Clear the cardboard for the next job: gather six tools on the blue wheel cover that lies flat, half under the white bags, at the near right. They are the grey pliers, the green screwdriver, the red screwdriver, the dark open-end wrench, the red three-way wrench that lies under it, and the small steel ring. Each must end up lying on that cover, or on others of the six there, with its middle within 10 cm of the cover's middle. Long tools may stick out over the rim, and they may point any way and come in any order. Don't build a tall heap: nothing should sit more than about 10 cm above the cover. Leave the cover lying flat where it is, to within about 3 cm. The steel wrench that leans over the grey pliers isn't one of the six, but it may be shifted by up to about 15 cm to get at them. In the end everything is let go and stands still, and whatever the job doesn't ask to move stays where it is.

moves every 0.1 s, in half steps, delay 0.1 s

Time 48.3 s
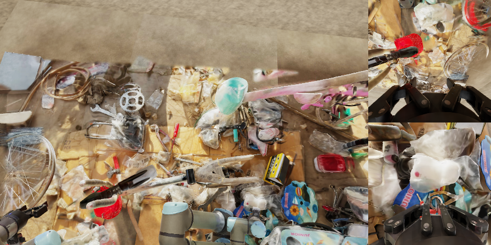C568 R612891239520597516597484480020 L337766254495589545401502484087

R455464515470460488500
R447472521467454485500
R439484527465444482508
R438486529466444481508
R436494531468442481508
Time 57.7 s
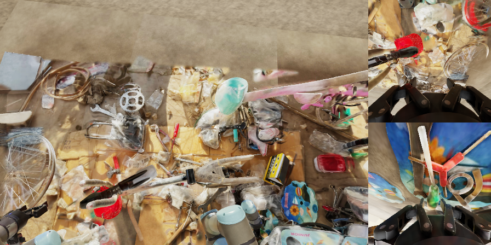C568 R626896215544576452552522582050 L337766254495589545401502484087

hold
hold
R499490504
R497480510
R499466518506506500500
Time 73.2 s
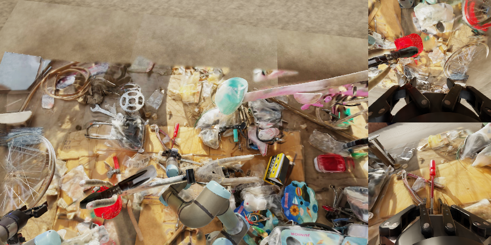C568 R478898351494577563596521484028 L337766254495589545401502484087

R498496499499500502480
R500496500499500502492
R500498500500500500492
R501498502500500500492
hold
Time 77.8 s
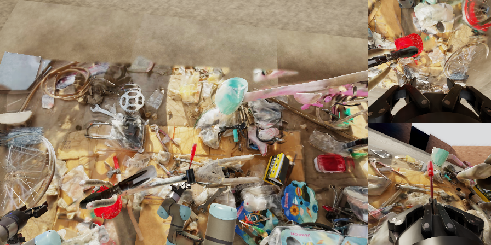C568 R508887302548545575587467463007 L337766254495589545401502484087

R460482363486552536492
R464480362485556533493
R471478366484562529493
R481480371485562525492
R499478386487564519492
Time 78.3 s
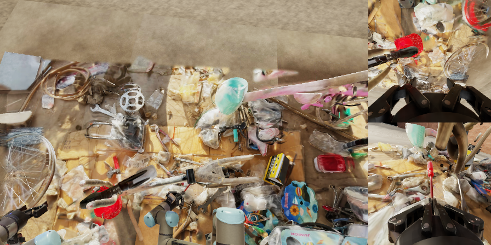C568 R500883272560566546572482432007 L337766254495589545401502484087

R515476396490564516493
R542476420494562509492
R561478435497558503492
R602484461498556499493
R629488474499554498493
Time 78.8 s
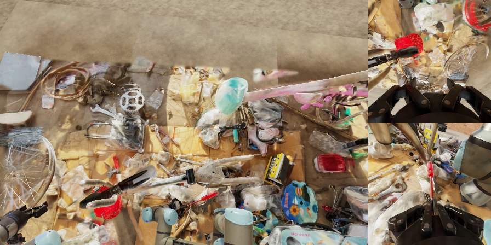C568 R508878253567574511534483407007 L337766254495589545401502484087

R651494493499548496492
R651498499501542496493
R654502504503536495492
R653502501508536494493
R653506499511532489493
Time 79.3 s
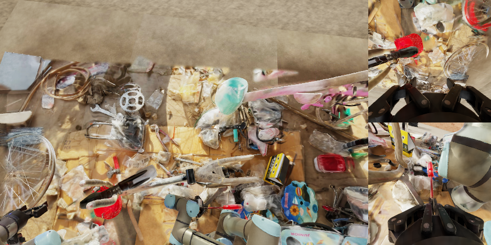C568 R540877251568572488500484401007 L337766254495589545401502484087

R652510497514532487493
R649524492521530483493
R645534491528532479493
R621552487532528471493
R601562487532524471493
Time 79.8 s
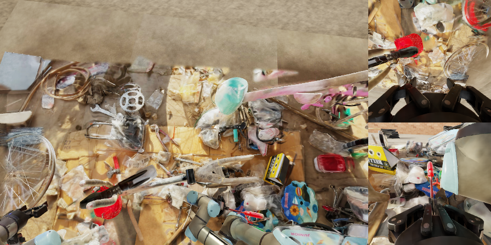C568 R573881250573566481474501403007 L337766254495589545401502484087

R567564489523516477493
R550560491514510485493
R527544493504504493493
R520532493
R511518497
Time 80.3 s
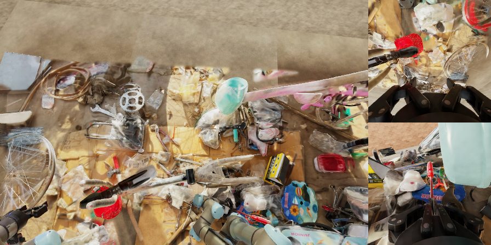C568 R586894249579559483466519408007 L337766254495589545401502484087

R511514497
R507508496
R505504497
hold
hold
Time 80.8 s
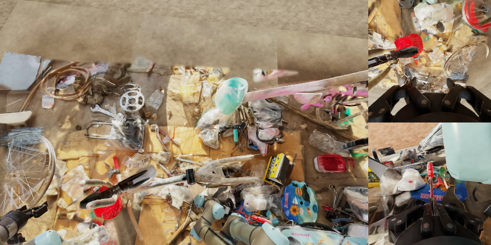C568 R587896248579559483466518408007 L337766254495589545401502484087

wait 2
R501500498501500498514
R501500498501500498513
R501500498500500500513
R501502498500500500505
R500500500
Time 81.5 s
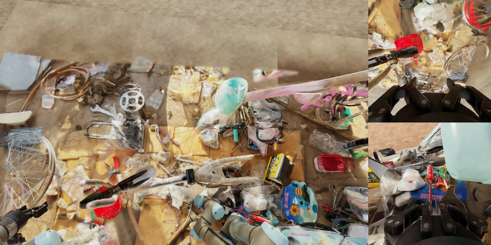C568 R588896248580558483466519408021 L337766254495589545401502484087

R500500500
hold
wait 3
R489480503
R478458506
R466432510499502502507
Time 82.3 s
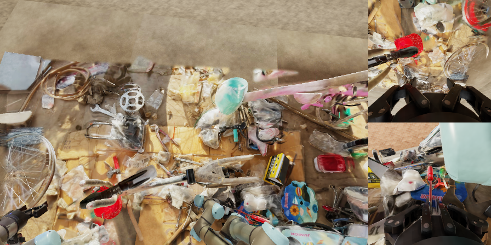C568 R587894248580558483466519408021 L337766254495589545401502484087

R464420509499504502507
R469428506499504502529
R477442502499504502523
R487470501500502500522
R494486500500502500510
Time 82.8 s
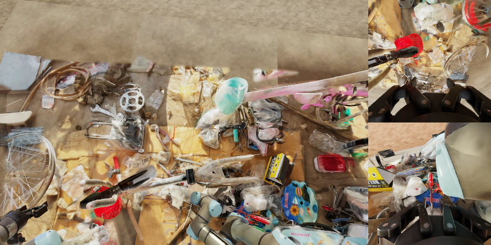C568 R580879250579559481464518408045 L337766254495589545401502484087

hold
hold
hold
hold
hold
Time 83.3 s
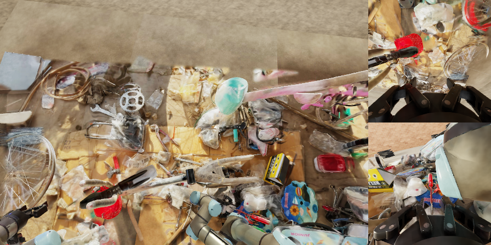C568 R580878250579558480463518409050 L337766254495589545401502484087

hold
hold
hold
hold
hold
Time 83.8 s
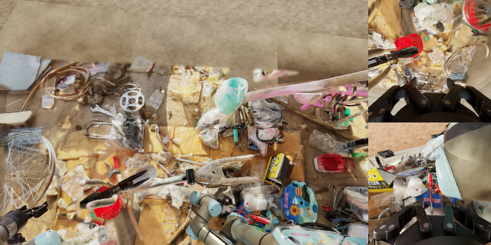C568 R580878250579558480463518409050 L337766254495589545401502484087

hold
hold
hold
hold
hold
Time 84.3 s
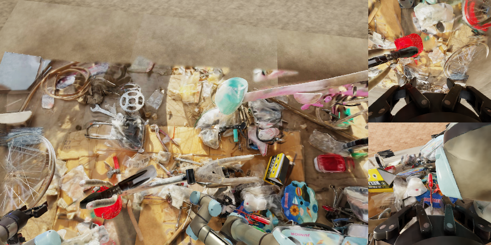C568 R580878250579558480463518409050 L337766254495589545401502484087

done
